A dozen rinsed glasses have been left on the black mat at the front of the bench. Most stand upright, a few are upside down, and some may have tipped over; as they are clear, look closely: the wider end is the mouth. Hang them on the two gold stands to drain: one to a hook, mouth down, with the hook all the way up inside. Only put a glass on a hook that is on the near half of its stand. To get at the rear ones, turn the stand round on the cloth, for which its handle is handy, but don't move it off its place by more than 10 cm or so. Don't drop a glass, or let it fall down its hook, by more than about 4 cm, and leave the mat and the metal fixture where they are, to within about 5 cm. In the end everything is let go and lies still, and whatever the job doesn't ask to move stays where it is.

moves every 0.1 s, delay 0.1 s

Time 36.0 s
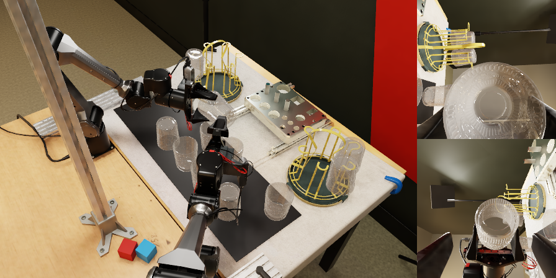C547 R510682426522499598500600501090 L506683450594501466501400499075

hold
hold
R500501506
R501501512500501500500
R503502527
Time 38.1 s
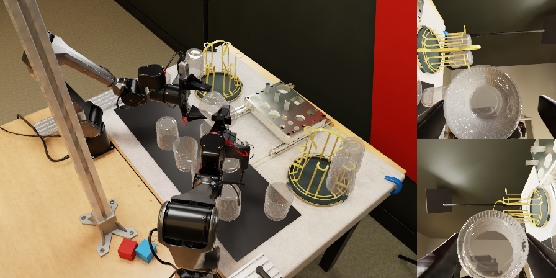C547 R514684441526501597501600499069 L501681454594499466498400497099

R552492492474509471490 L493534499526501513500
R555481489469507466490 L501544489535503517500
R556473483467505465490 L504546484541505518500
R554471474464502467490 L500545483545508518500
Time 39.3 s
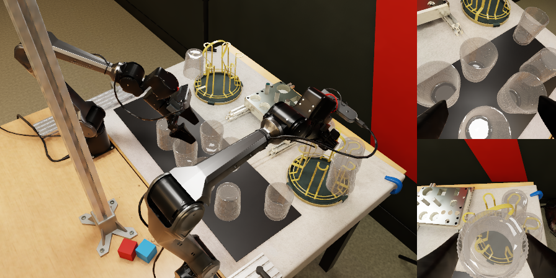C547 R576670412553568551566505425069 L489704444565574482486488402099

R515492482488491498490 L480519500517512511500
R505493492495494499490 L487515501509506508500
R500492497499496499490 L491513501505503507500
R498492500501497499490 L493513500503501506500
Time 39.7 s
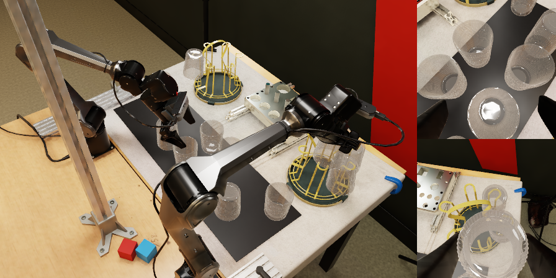C547 R580670407550574545571495430069 L485706443559579486476501403099

R498492500502498499490 L494512500502500505500
R499491500503499499490 L494512500501500505500
R499491501503499500490 L494512501501500505500
R499492501 L495511501501500504500
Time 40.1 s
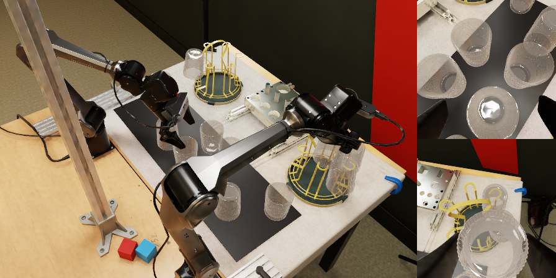C547 R580670407550574546572495430069 L485706443558580486475501403099

R499494500 L496508501501500503500
R499497499 L497506501
R499498499 L497504500
L498503500
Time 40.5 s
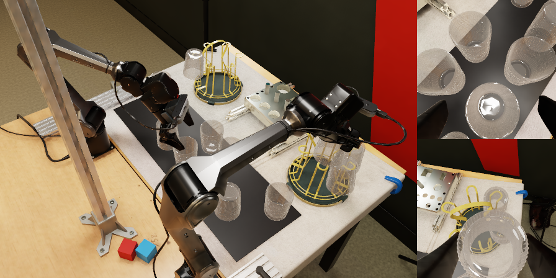C547 R580669408549573548572496431069 L484708443556582487475501403099

hold
hold
hold
hold
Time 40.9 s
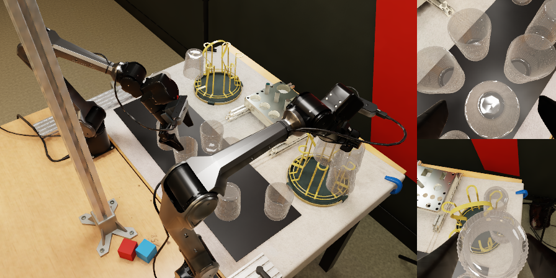C547 R580668407549573548572496431069 L484709443555582487475501403099

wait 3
R499506500500501499490 L500507500
R498512500500503499490 L500513500
R494528499499507499490 L500529499
R493542498499511499490 L500541498
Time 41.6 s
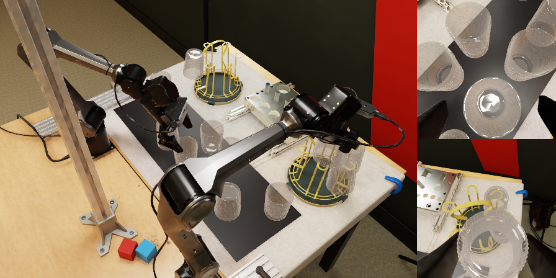C547 R579669407550572548571497430069 L483712443554583487475501403099

R495547498499510499490 L501543498
R499545498499508499490 L502538499
R505536505499504498490 L504521499
R510528510500503498490 L505508499499499497500
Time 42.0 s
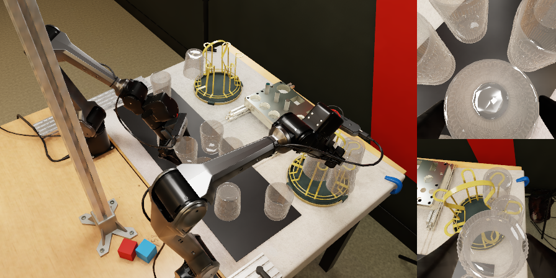C547 R576683407554572544566497425069 L482726443554583487475502403099

R510536510 L503502499499499498460
R509547509 L501501500499499499460
R507551505497502501490 L501500499499499500460
R506549502 L502499499499499500460
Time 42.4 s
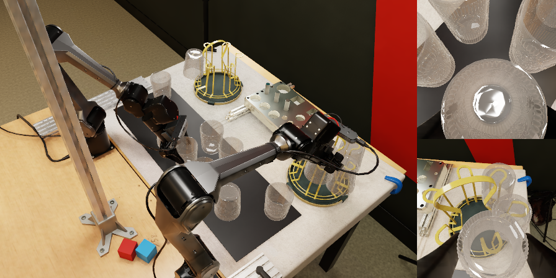C547 R578693410555571544565497424069 L482728443555583488475502403074

R505538500 L502499499499499499460
R504530500 L502499499499499499460
R503519500
R502512499
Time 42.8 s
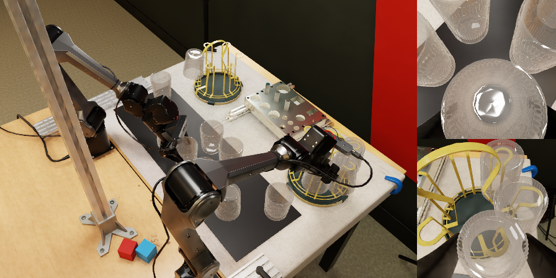C547 R579703410554572543564497424069 L482728443555583488476502403074

R502509499
R502508499
R501508499
R501508499
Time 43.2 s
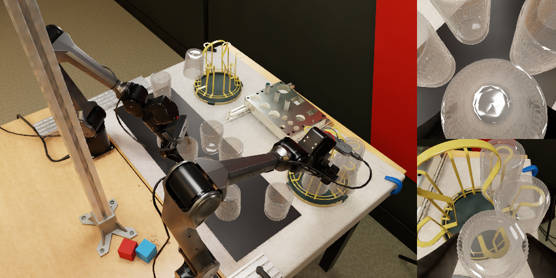C547 R579704410555572543564496424069 L483728443555582488476502403074

R501507498
R501505499
R500503500
R500501500
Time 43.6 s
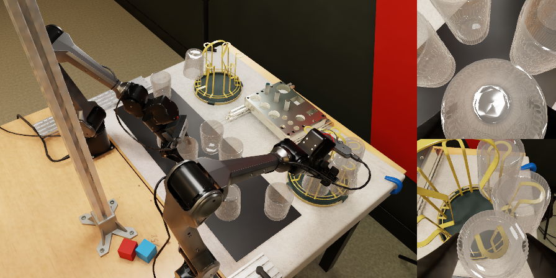C547 R579706410556572541563495423069 L483728443556582488476502403074

hold
R500500500500500500514 L500494500
R500500500500500500511 L500488500
R496491496500500500508 L500474500
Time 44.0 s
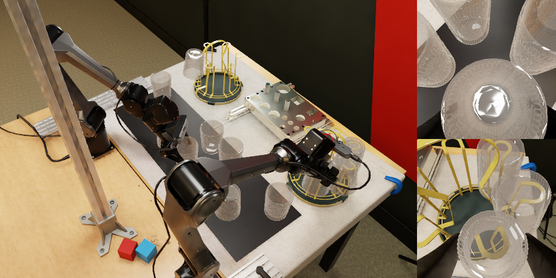C547 R580705410556572541563495423079 L482728443555583488476502403074

R491484493 L500460500
R482470490501500501500 L504458500496497497490
R476461489502500502500 L506462500492494494490
R466460503511503503500 L506455503480484490490
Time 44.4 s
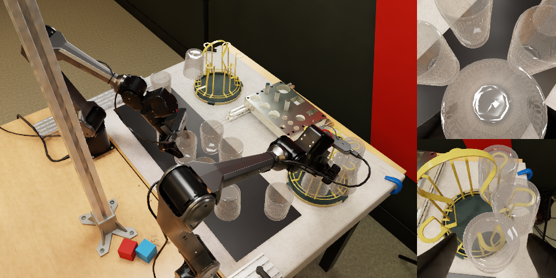C547 R577698409557570542563495422079 L482720443555583488478500403074

R458462518520505505500 L506444506469476486490
R447468535532506509500 L505435509461473484490
R440474542539506513500 L503432509458473483490
R435481541543505519512 L507437508457476483490
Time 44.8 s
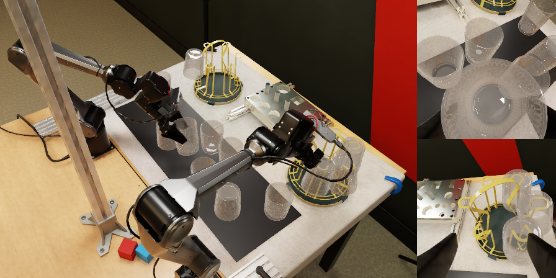C547 R561682418557556560558524422079 L483702446571567478505464407074

R432484537545503522512 L512442506457479483490
R431493528544500527506 L522452505459483483490
R431499520543497529500 L531459504460486483490
R431507509540493533500 L538468504461489483490
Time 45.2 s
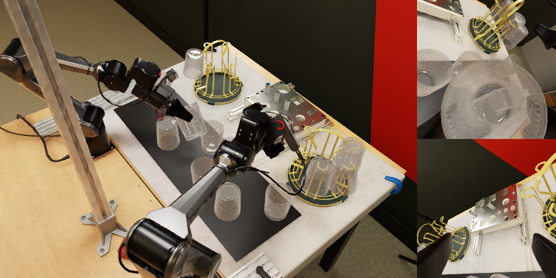C547 R537678430546532583544573448090 L489690447585544471517425436074

R432512500538491535500 L541475504462491484490
R440513491533490533500 L537480505463494485490
R448511486528489531500 L531481506465496485490
R463508486520491523500 L522481506471498486490
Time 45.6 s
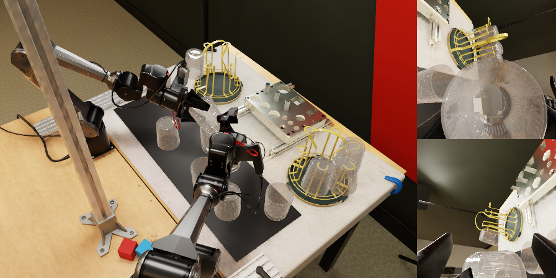C547 R516682429528509595514598487090 L502688448592520467513404476074

R475506488514493517500 L515481505476500487490
R487505493507496509500 L508481504485501489490
R494505496502499504500 L504483503491501491490
R499505498 L502485502497500494490
